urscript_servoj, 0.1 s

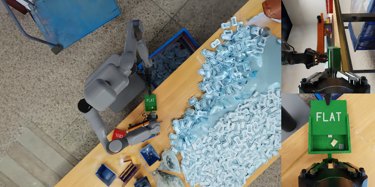R joints -138 -80 89 85 36 -6 -59, 402 78 23, -20 16 -97, 63 78 0, 9. L joints -65 46 152 -111 73 -16 -41, 285 172 29, 77 -64 0, 0 0 -100, 4. Camera 153 167 2011, 3 -2 -100, 69 72 1
servoj([-2.4145, -1.3883, 1.5485, 1.4749, 0.6341, -0.1127, -1.0373]) # right
rq_move(229) # right
servoj([-1.1377, 0.8027, 2.6444, -1.9390, 1.2779, -0.2816, -0.7168]) # left
rq_move(244) # left

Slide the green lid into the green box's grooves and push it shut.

rq_move(255) # right
servoj([-1.1686, 0.8653, 2.6325, -1.9465, 1.3042, -0.3185, -0.6682]) # left
rq_move(206) # left
